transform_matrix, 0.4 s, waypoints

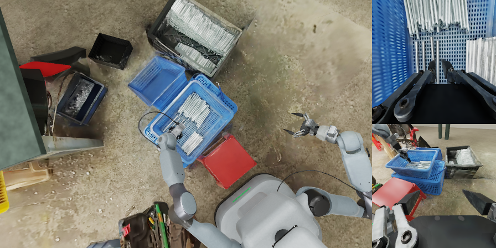R 296 -447 520, 74 32 -60, 38 -93 -3, 101. L 653 50 299, 10 -33 -94, -99 -16 -5, 15. Camera 573 59 1728, 6 -4 -100, -63 -78 0
right matrix: 0.561 0.378 0.737 0.296 0.203 -0.925 0.320 -0.447 0.803 -0.030 -0.595 0.520; gripper: 0.101
left matrix: 0.129 -0.987 0.100 0.653 -0.933 -0.155 -0.325 0.050 0.336 -0.052 -0.940 0.299; gripper: 0.015

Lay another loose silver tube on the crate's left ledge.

left matrix: 0.137 -0.986 0.096 0.655 -0.929 -0.161 -0.333 0.041 0.344 -0.044 -0.938 0.258; gripper: 0.016
